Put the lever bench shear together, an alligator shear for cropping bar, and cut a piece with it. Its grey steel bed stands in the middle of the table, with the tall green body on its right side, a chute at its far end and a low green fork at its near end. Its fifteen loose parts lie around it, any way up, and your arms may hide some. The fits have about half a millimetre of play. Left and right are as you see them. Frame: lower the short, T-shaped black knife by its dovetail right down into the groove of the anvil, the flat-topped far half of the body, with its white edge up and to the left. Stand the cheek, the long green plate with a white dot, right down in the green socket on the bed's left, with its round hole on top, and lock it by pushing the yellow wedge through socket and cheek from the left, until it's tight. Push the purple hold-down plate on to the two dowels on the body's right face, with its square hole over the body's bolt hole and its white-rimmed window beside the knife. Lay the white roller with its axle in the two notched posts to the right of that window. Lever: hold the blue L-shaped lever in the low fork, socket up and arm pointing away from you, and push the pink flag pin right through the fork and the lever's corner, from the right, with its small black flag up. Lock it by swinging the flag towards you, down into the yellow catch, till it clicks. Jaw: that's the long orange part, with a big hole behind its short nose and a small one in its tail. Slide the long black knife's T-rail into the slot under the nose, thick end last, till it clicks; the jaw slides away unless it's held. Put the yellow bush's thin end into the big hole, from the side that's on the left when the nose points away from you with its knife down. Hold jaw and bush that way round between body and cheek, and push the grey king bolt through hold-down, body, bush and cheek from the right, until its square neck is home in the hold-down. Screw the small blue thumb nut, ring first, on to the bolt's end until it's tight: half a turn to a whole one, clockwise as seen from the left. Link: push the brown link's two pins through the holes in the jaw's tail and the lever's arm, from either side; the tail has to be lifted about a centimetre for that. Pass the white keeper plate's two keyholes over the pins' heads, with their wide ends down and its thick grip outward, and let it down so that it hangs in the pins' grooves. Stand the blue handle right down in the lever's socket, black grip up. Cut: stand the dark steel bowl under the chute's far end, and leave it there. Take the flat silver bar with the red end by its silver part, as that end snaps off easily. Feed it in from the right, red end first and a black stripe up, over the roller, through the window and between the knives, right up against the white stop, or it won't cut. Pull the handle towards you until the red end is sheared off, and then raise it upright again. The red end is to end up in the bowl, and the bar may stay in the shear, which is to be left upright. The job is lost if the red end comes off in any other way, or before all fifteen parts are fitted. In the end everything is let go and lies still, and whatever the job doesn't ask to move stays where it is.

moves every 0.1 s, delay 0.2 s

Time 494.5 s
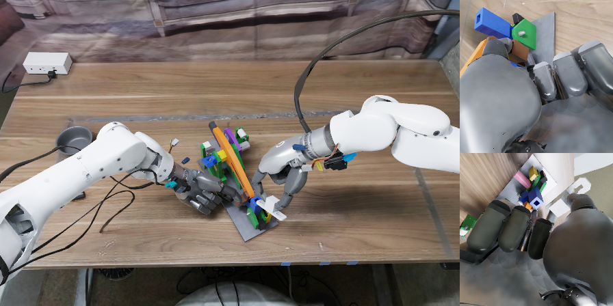C555 R524673335499591459563469429021e624600287 L506700348584518449488598515025e413624290

R523489516487513501490
R520492515487513501490
R518494515487513501490
R515496514486513501490
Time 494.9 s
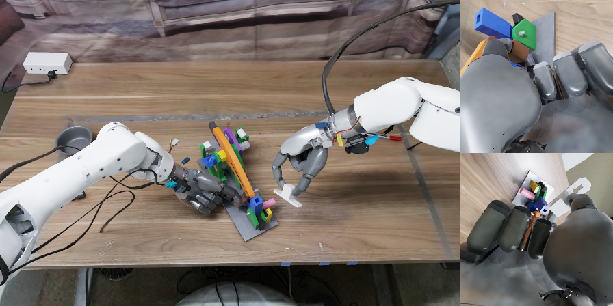C555 R534668340488580441550453427021e624598287 L506700348584518449488598515025e413624290

R514498514486513501490
R511502514486512501490
R510504513486512501490
R507508512486513501490
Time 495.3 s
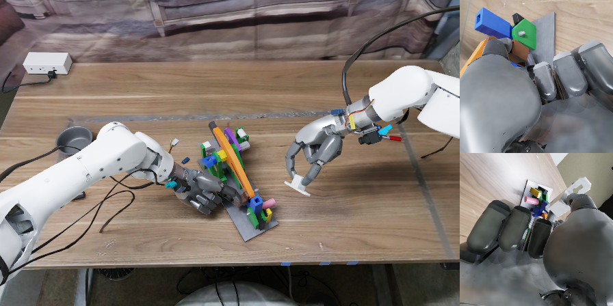C555 R539666346476566429538438431021e623598289 L506700348584518449488598515025e413624290

R506511512485513501490
R503514510485513501490
R502515511485513501490
R501518510485512501490
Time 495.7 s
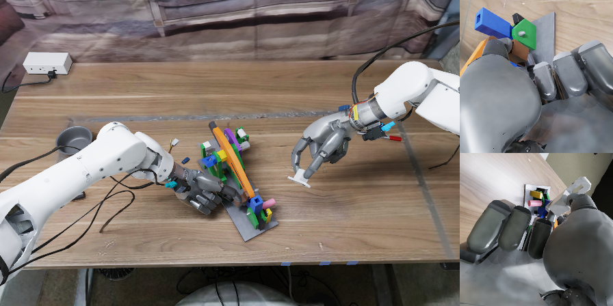C555 R541669350462550422527425439021e619601293 L506700348584518449488598515025e413624290

R499520510485512501490
R497523510485513501490
R495524510485513501490e482510514
R493527509485513501490e479511514
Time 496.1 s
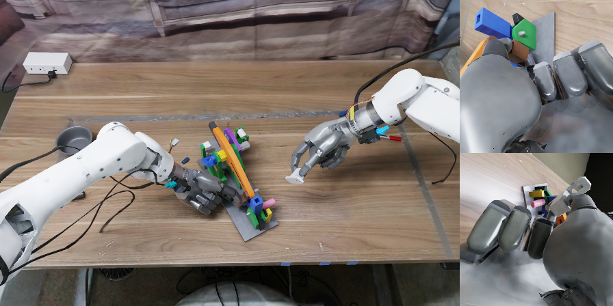C555 R540675355447532421518414452021e613605298 L506700348584518449488598515025e413624290

R493530510485512500490
R490532510486512500490
R489532508487511501490
R493524505490508501490
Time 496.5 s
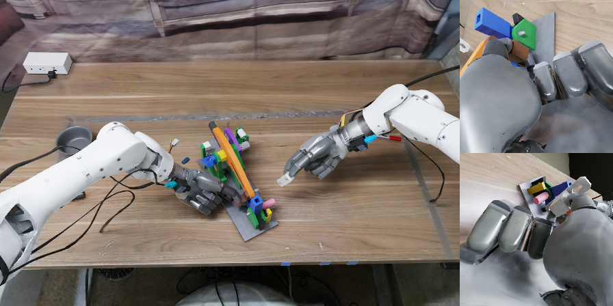C555 R537684358435517426513407467021e606609302 L506700348584518449488598515025e413624290

R492517502494506500490
R489513500496505500490
R487511498496503500490
R489509498497502501490
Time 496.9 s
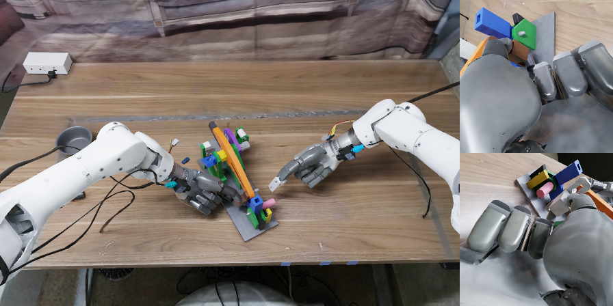C555 R532694360426507433510403479021e596616305 L506700348584518449488598515025e413624290

R493507499
R494506499498502500490
R493505499
R493505500498501500490
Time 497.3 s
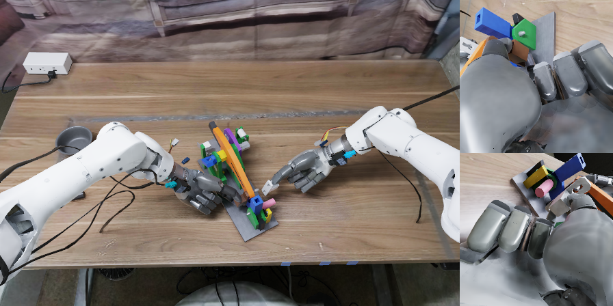C555 R528697360424504435510402482021e593619306 L506700348584518449488598515025e413624290

R494505500
R495504499498502500490
R498503499
hold
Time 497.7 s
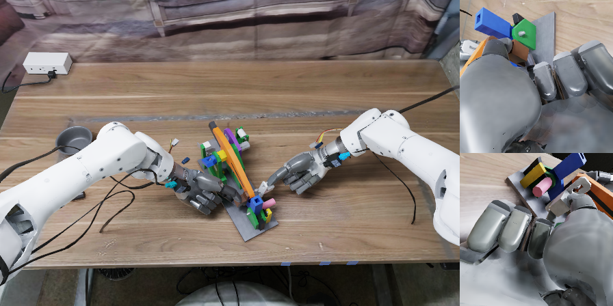C555 R525698359424503436509402485021e591620306 L506700348584518449488598515025e413624290

hold
hold
R498500499
R496500499
R494499498
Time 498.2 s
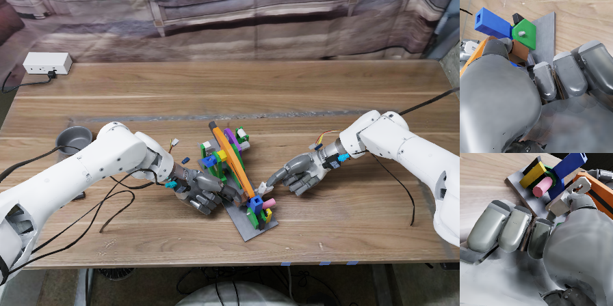C555 R525699359423502436509401485021e592620306 L506700348584518449488598515025e413624290

R494499497
R495500497
R495500497
R495500497
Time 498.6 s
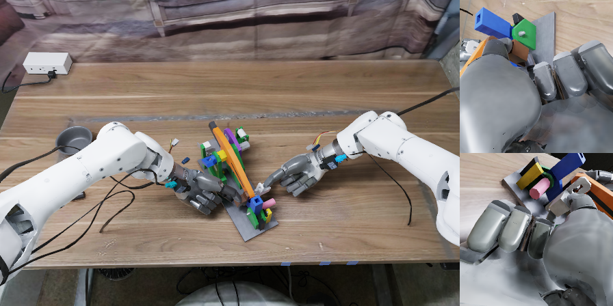C555 R523699358423502437509401485021e593620305 L506700348584518449488598515025e413624290

R496499498
R496500498
R496500498
R496500498
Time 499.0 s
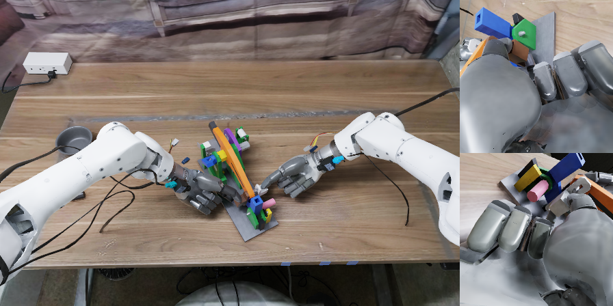C555 R521699357423502436509401485021e593620305 L506700348584518449488598515025e413624290

R496500499
R497500498
R496500498
R496500498
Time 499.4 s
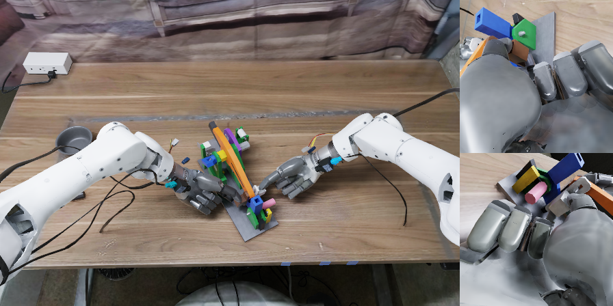C555 R520699357423502436509401485021e594620305 L506700348584518449488598515025e413624290

R496500498
R497500498
R496500498
R496500498
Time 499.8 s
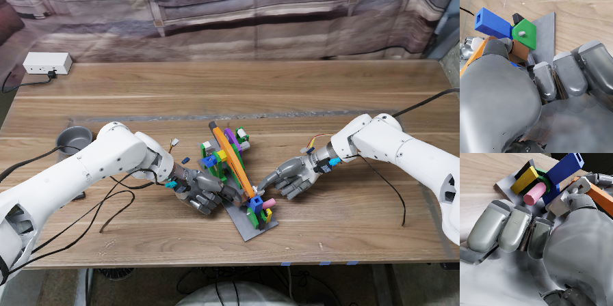C555 R519699356423503437509401485021e594620305 L506700348584518449488598515025e413624290

R497499498
R497499498
R497499498
R497499498
R497499498
R497499498
R500500500
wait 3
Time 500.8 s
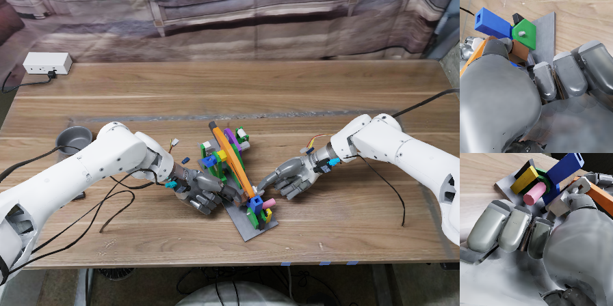C555 R519699356423503437509401485021e594620305 L506700348584518449488598515025e413624290

hold
R500501500
R500502499
R500503500
R500504500
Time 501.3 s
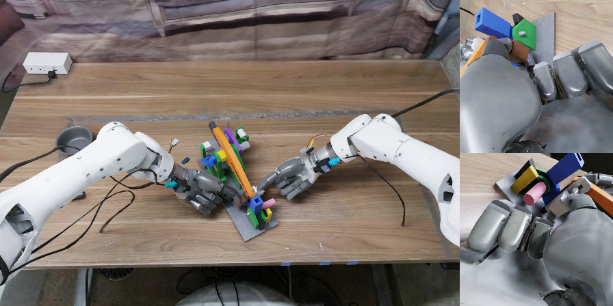C555 R519699356423502437509402485021e594620305 L506700348584518449488598515025e413624290

R500503500500501499514
R500503500500501499510
R500502500500500499507
hold
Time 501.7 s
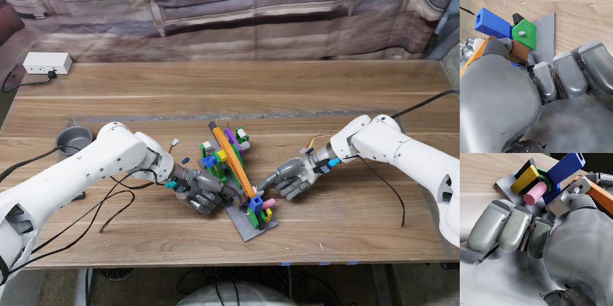C555 R519700356423502437509401485023e594620305 L506700348584518449488598515025e413624290

hold
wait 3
R499501501
R499503501
R500504501
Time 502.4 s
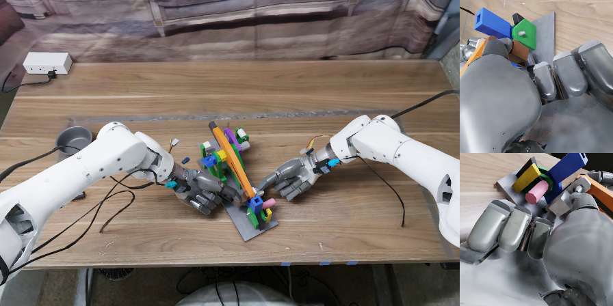C555 R519700356423503437508401485026e594620305 L506700348584518449488598515025e413624290

R502505500
R503504500
R503503500
R503502500
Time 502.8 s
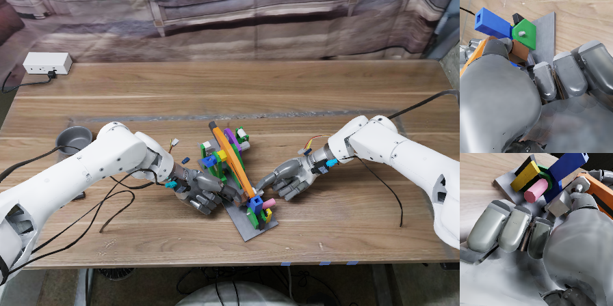C555 R518701356423502436509401485026e592621305 L506700348584518449488598515025e413624290

R503502500
R503502500
R502502500
R501501501
R501501500
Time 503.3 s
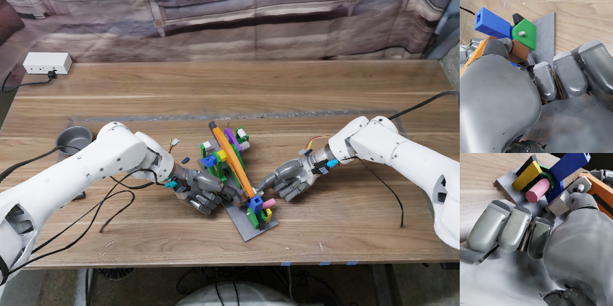C555 R519701356423503436509401486026e592621305 L506700348584518449488598515025e413624290

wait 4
L500500500500500500514
L500500500500500500514
L500500500500500500512
hold
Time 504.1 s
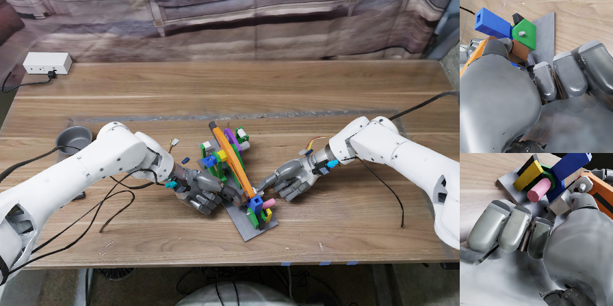C555 R519702356423503437508401485026e592621305 L506700348584518449488598515029e413624290

L499502499
L499502499
L499502499
L494501502
L489499506
L479497514
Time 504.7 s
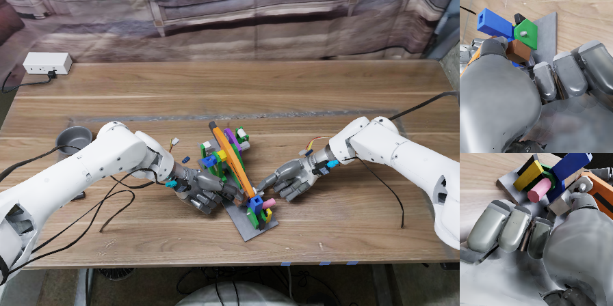C555 R519702356423503437508401485026e592621305 L506699348584518449489598515034e413624291

L471496520
L465495516503504507500
L464495509506509513500
L466492506508511515500
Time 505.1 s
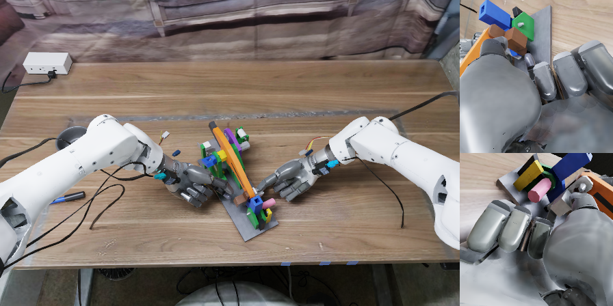C555 R519702356423503437508401485026e592621305 L500698352584517448489598515034e412621291

L467493505508511515500
L466495504507511514500
L466495503507511514500
L465496503507511515500
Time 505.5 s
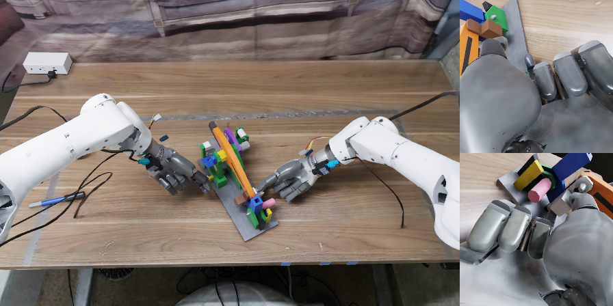C555 R519702356423503437508401485026e592621305 L484696354568540439472591529034e410611295

L466497503507511515500
L466498503507511514500
L466498502507511514500
L466499502507511515500
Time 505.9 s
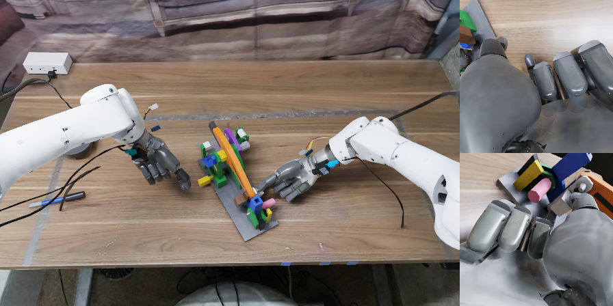C555 R519702356423503437508401485026e592621305 L471694356547559434459581543034e408603296

L466500502507511515500
L466501502507511514500
L466502501507511514500
L466502501507511514500
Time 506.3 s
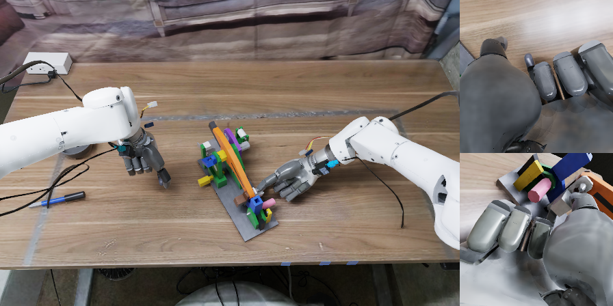C555 R519702356423503437508401485026e592621305 L459694357525572435452568556034e406597296

L466503500506510514500
L465504500506510515500
L465505500507511515500
L465505500507511514500
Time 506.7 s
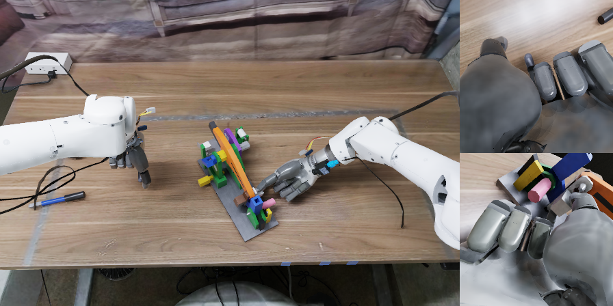C555 R519702356423503437508401485026e592621305 L444694358496581442450549571034e404592295

L465506499506510514500
L465507500506510515500e499491499
L465508500506511515500e500492500
R500500500500500500507 L465508500507512515500
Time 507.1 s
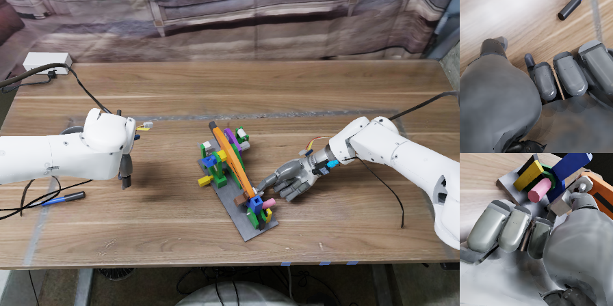C555 R519702356423503437508401485026e592621305 L431696359470583453454531583034e402589293

R500500500500500500507 L464509499507511515500
R504499504 L466511498505510514500
R508499507 L469511498505509513500
R508500507 L477508498504506509500
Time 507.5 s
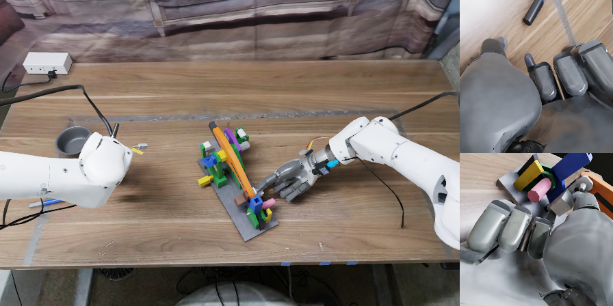C555 R519702356423503437509401486032e592621305 L417698360446578468464513592034e402588293

R509500508 L482510496502504506500
R510500508 L485511498501503505500
R510500508 L486511497501502504500
R509501507 L488509498501502503500
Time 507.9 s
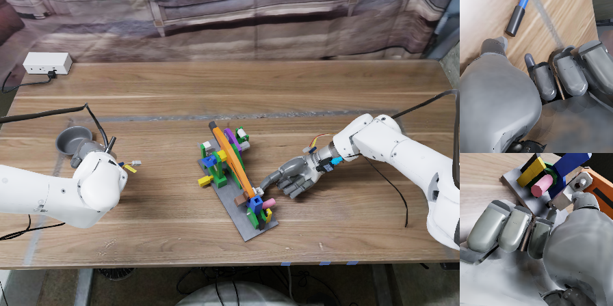C555 R522701359423502436509401486032e589621306 L409701360435572477471504596034e403589293

R506500506 L490507498501502503500
R505500505 L490506498501502503500
R506500505 L491507498
R506500505 L491507498501501502500
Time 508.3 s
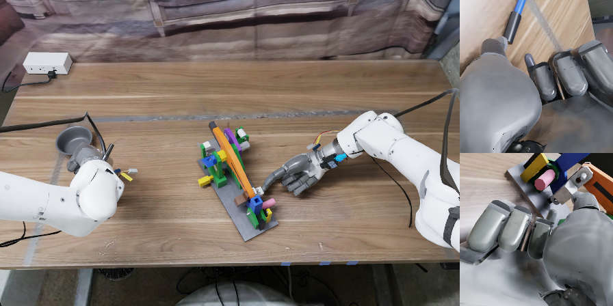C555 R524701361423502436509401486032e585622307 L406704360431570480474502597034e403591293

R506500505 L491506499501501503500
R504500504 L493505498
R503500503 L497503499e497504497
L498501499e496504496
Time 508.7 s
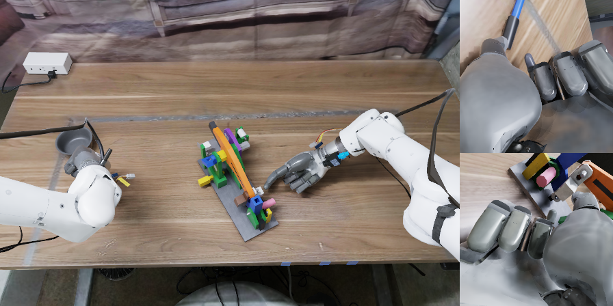C555 R526701362423502436509401486032e581622308 L403705360429568482476500597034e403592293

L497502497
L498502498
L499502499
hold
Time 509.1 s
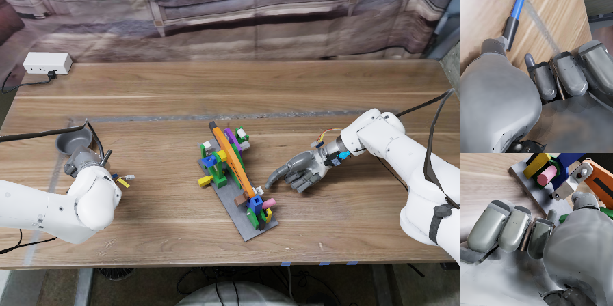C555 R527701363423503437508401486032e580622308 L403706360428567483476500597034e402593292

hold
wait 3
Re505500499 L498502499
Re505500499 L497505499
R497499500e505500499 L496506498
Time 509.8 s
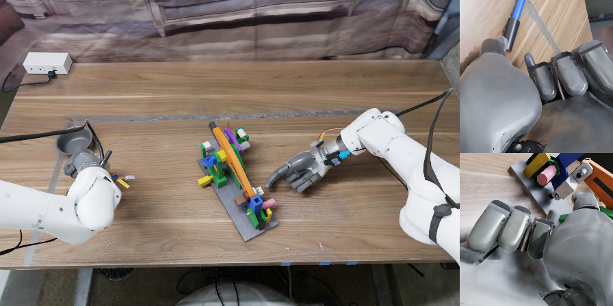C555 R527701363423503436508401485032e580622308 L402706359428567482476500597034e402594292

Re505499499 L496507498
R502502499 L496507498
R502500501 L497505498
L496505499
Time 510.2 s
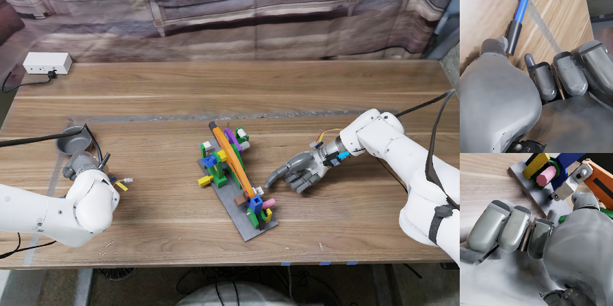C555 R526701362423502437509401486032e580622308 L401708359428567483476500597034e402595291

L496506499
L496507499
L496507499500499500500e496509494
L496507499e496509494
